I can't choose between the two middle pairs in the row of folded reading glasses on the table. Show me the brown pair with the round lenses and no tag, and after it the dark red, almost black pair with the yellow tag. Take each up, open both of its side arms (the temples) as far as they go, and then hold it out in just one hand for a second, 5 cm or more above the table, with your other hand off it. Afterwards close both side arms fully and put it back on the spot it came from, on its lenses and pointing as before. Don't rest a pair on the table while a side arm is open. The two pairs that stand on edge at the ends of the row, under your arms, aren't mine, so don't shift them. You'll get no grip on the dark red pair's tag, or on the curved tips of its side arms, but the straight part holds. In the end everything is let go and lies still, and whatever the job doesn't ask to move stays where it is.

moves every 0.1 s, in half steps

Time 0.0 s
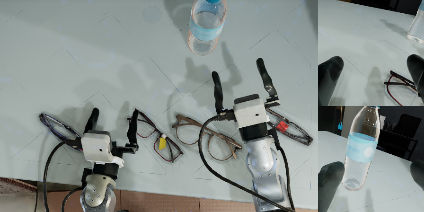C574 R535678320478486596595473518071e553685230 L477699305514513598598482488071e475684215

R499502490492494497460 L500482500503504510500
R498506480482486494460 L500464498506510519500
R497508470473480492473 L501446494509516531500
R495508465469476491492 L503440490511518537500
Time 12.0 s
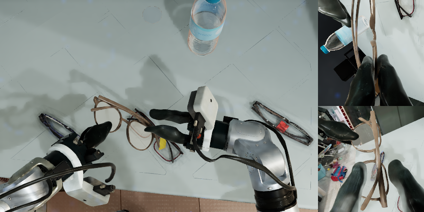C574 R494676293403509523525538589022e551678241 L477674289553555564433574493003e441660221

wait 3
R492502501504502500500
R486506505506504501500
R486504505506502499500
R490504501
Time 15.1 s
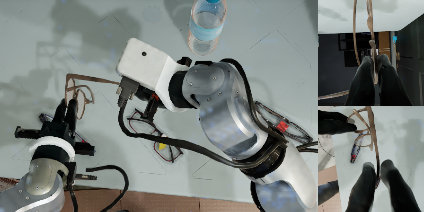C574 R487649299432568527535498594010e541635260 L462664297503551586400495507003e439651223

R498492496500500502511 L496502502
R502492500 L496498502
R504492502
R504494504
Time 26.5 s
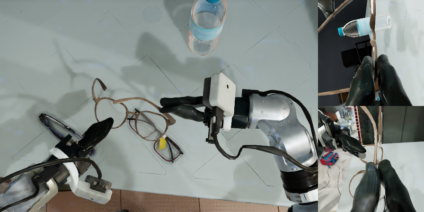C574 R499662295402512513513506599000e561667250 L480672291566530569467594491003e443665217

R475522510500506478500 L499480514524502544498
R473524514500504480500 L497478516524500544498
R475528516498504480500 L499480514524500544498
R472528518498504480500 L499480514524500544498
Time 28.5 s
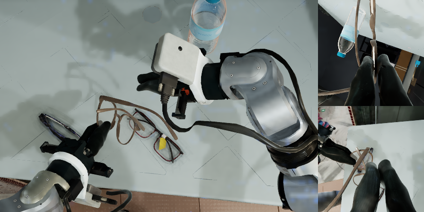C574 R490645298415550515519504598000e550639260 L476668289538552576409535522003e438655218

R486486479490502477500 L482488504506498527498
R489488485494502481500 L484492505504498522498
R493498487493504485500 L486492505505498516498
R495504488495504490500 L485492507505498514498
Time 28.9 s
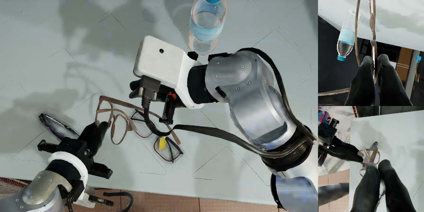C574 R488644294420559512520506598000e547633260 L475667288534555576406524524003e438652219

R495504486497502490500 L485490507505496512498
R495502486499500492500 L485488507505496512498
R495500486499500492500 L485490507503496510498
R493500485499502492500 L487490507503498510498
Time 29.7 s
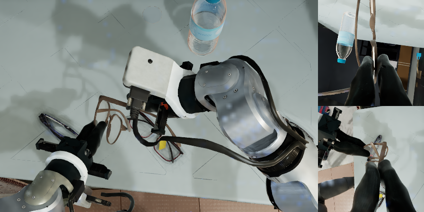C574 R487645291425565511521508598000e545632260 L475666288530557576405517525003e437651220

R500496502 L489492507
R500496502 L489494507
R500496500 L492494505
R500496502 L496494504
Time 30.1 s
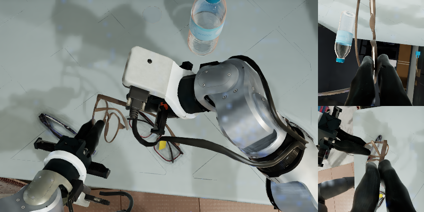C574 R487645291425565511521508597000e545632260 L474666289529556577404516525003e437650220

L498496502
hold
hold
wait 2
R502502498502500502500
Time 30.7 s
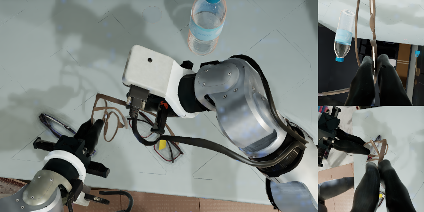C574 R487644291425565511521507597000e545632260 L474665289529556578404516524003e437650220

R506504497504502504500
R506506499 L500502502496498496498
R504506502498500500500 L502504502493496491498
R505516508494498503500 L506510501488496479498
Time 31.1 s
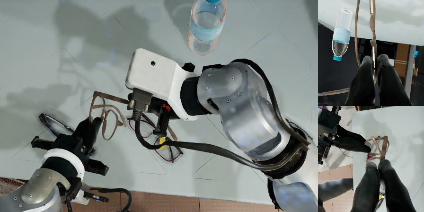C574 R488645291424564512521507597000e546634260 L473665290529556578404518522003e437650220

R507530513489496507500 L512518497483496468498
R507538513489494511500 L512522497479494462498
R507536515491496511500 L514520497479492462498
R505538512491498511500 L514520497479492462498
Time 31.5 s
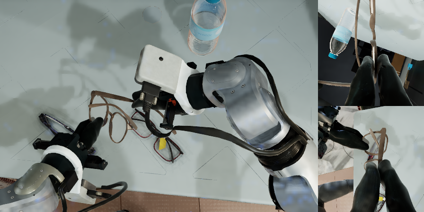C574 R489652294421560507519514597000e547639260 L474668290536558574409539514003e438652221

R503538512491498511500 L514520497479494462498
R503540510489500513500 L514522497477494460498
R501540508491500513500 L514522495479494462498
R498528504493498509500 L514516495484496473498
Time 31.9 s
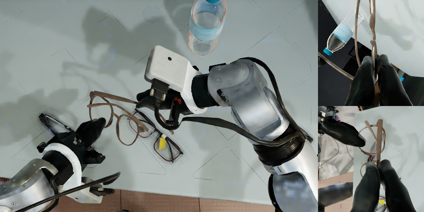C574 R490660296417556504518521596000e549645260 L475671290543557570418558504003e439655221

R496520502495498508500 L514514495488498477498
R496520500493500505500 L512514495488498479498
R498524498493500505500 L512514495488500479498
R496520500495500506500 L513510493490500481498
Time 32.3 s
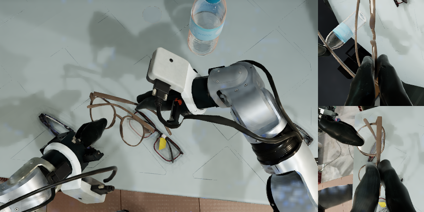C574 R490664296416554503518524595000e549647260 L475672290547556568425566498003e439656220

R498512500497498506500 L513508493493502487498
R496510498497498506500 L515508493493502487498
R496512498495500506500 L512508495493500485498
R496516496493500505500 L514510495491500483498
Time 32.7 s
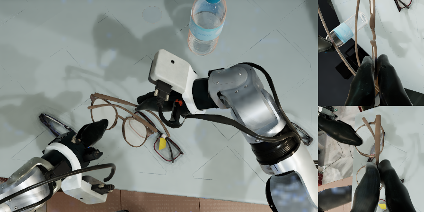C574 R490666296414552502518526595000e549649259 L476673290550555567429570495003e440657220

R496514498496500504500 L512508495493500485498
R498508498 L512506495495502490498
R498502498 L511504493497504494498
R498500496 L511504493496504496498
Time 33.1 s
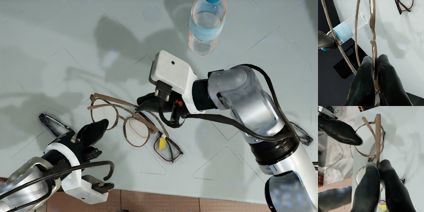C574 R490667296414551502518527595000e549650259 L476674290551555566432573492003e440658220

R498500496 L513502493496504496498
R498500496 L510502495
R498500496 L508502497
L506500497
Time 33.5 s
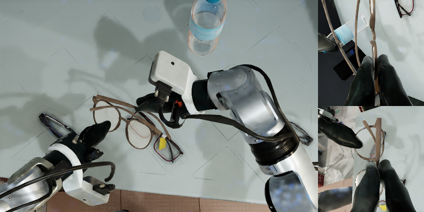C574 R489667296414550501517527595000e549650259 L477674290552555565433573492003e440658220

L504498498
hold
hold
hold
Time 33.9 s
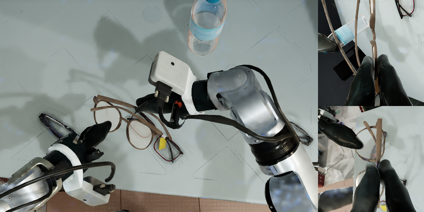C574 R489667296414550501517527595000e549651259 L477674289553555565433574492003e440658220

R494516499503504514500
R488528499505506529500
R486514499508504527500
R486500501512504527500
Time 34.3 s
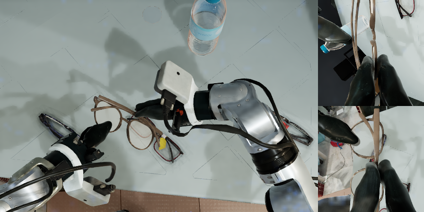C574 R488673296409540505518529594000e551659256 L477674289553555565433574492003e440658220

R488504499510504525500
R488510497508504527500
R490506499506502519500 L502496502
R492506497505502512500 L502496502
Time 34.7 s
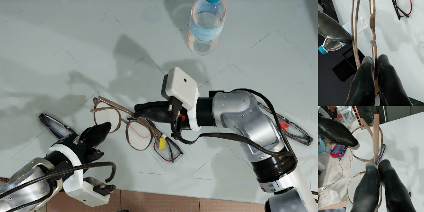C574 R488674296404527509516527595000e552665253 L477675289552556564432573491003e440658220

R492510497501502510500 L502496502
R492510497499502506500 L502496500
R494510495 L502496500
R494508495498500500523 L504496500
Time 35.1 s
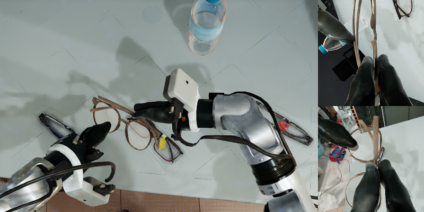C574 R488674296404524511517526595003e552666252 L477675289552556564432573492003e440658220

R495508493498498500523 L502496500
R495508492498496500516 L502496500
R493508491
R496502498 L492508499
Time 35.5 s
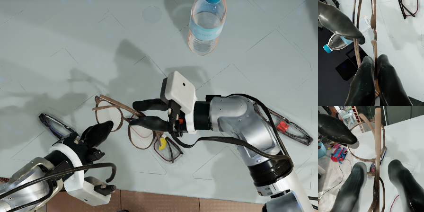C574 R486675295403524509516528595022e551667252 L478673289554554565433574494003e440658220

L494508499
L496506500
R498502498499504508500 L498504500
R496508496499508516500 L498504500
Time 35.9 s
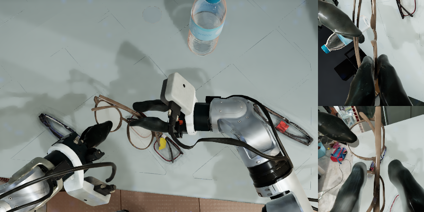C574 R486677295403523510517529594022e551668251 L478674289553555565433574493003e440658220

R496502498501508516500
R496492500503506510500
R498490502503504506500
R498494500500502504478
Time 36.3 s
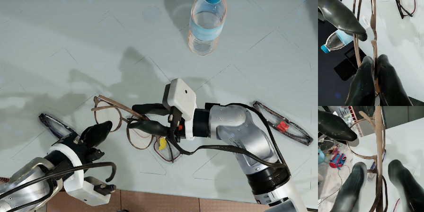C574 R486677294403518514518529594016e551671249 L478674289553555565433574493003e440658220

R498494502500500504478
R498494500500500502490
R500494500
R500494498
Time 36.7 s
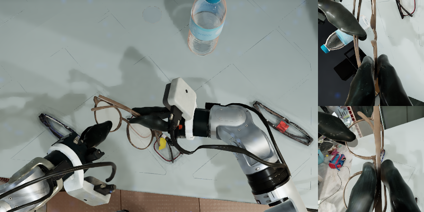C574 R486677295403518514519529594005e551671249 L478674289553555565433574493003e440658220

R498494498
R496496498
R496498498
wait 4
L498502500500500500528
L498502500500500500528
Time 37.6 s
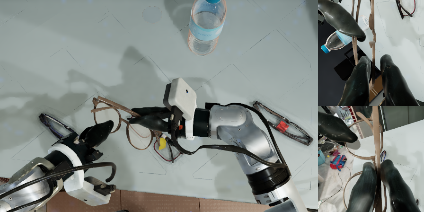C574 R486676294402516514518529594005e551671249 L478674289553555565433574493010e440658220

R500504502 L498500500500500500520
R502506504
R502506504
R502506502
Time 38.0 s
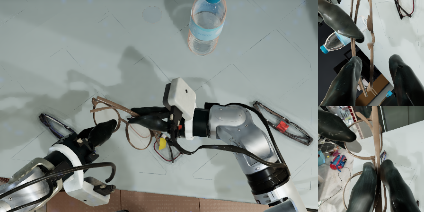C574 R486676295402516514518529594005e551671249 L477674289553555565433574492030e440658220

R502506502
L486482481
L469466461
R516506499501502490496 L474462458
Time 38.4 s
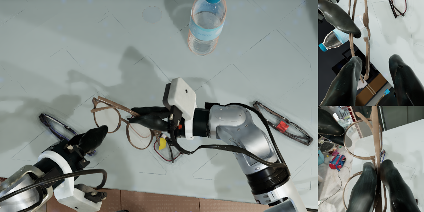C574 R486677295403517514519529594005e552671249 L473672285552556565432573491030e438656216

R534512501502506482496 L489464469505502494500
R554518501503508470496 L504476478505504486500
R564524500501510464496 L512484481506504482500
R568528500502512460496 L523494488506504476500
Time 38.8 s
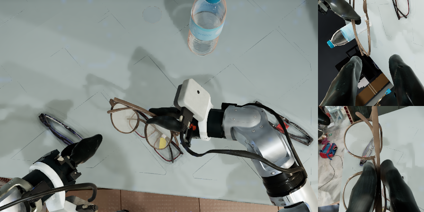C574 R495680295408534519528523593005e558670249 L473669281556551565438578493030e437655212

R566530498501512462496 L531500493506502474500
R568536498504512460496 L532506501506502476500
R572540500504512460496 L528510504506500480500
R572550502502512460496 L520510504505500486500
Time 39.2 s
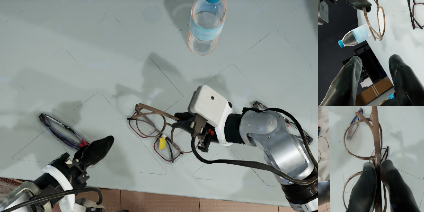C574 R505685295418551524537515592005e564668248 L478670281563540566449586497030e439660211

R570556502501512462496 L514510501503500492500
R550542502500510474496 L508506499
R544542502502508478496 L506504499
R540544504502508480496 L504504498
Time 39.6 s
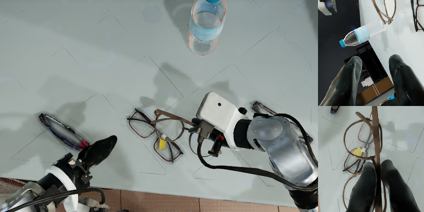C574 R514692294429565528542508590005e568668246 L480671282565537567452588498030e440662211

R544546504502508480496 L504504496
R536536505503506484496 L504504496
R528526506503504488496 L502502496
R522522506503504490496 L502502498
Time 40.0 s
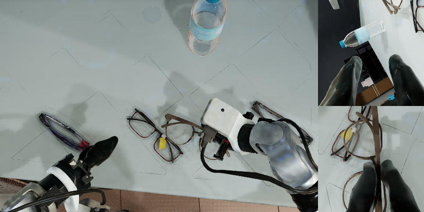C574 R519700294437572530545502589005e570668244 L480671282565537566452588498030e440662211

R522522506503506492496
R522522506503506492496
R522518506501506494496
R520516506501504494496
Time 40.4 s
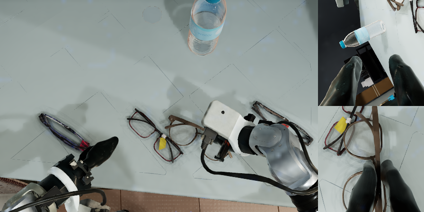C574 R521702294440574531546500589005e570669244 L480671281565537566452588498030e440662211

R520518506501504494496
R520518504501504494496
R518514504503504494496
R514508503
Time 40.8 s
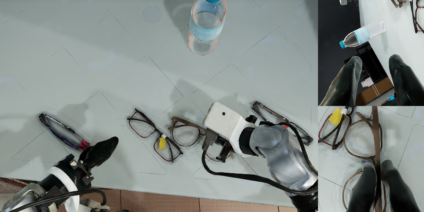C574 R523705294442575531547499588005e570669243 L480671281565537566452588498030e440662211

R512504505
R510502505
R510502505
R510502505
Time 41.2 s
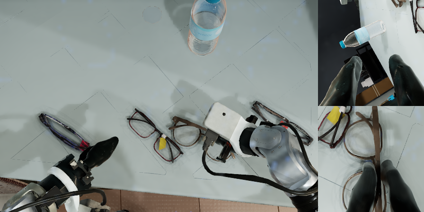C574 R523705294443576532547498588005e570669243 L480671281565537566452588498030e440662211

R508500503
R506500503
R504498502
hold
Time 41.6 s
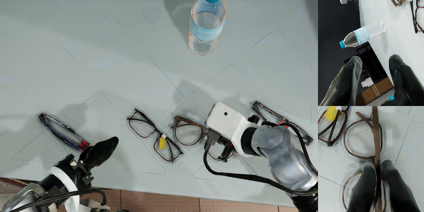C574 R524705295443576533548498588005e571670243 L480671281565537566452588498030e440662211

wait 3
R500506500502502500496
R500512502
R498510502
R496506502
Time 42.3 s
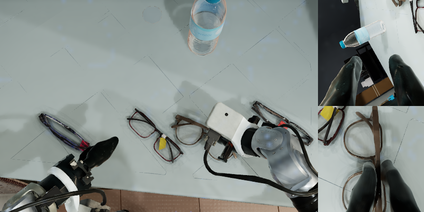C574 R524707295444575534549496587005e571670242 L480671281565537566452588498030e440662211

R498506500500500500528
R498504498500500500528
R496504498500500500520
R496504498
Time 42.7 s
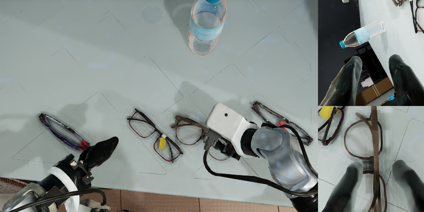C574 R524707295444575535549496587031e571670242 L480671281565537566452588498030e440662211

hold
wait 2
R511488491
R521472486500500502500
R532452479507500515500
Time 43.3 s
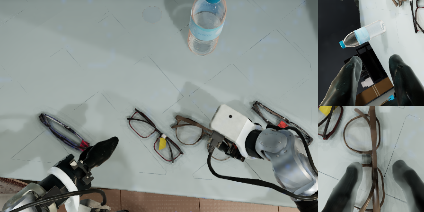C574 R526706295445576536549494587031e572670241 L480671281565537566452588498030e440662211

R532442477514498525500
R518454483512498521500
R502464500511498513500
R496482504503498506500
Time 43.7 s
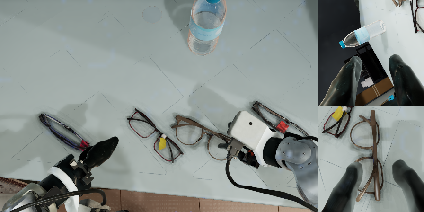C574 R531699292438568540550495587031e578670235 L480671281565537566452588498030e440662211

R500492502
R500494500
R500494502
R500496502
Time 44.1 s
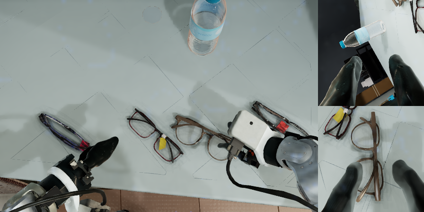C574 R530699292437567539549495587031e578670236 L480671281565537566452588498030e440662211

hold
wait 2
R476492500500506500500
R452484502498512502500
R430486500496518502500
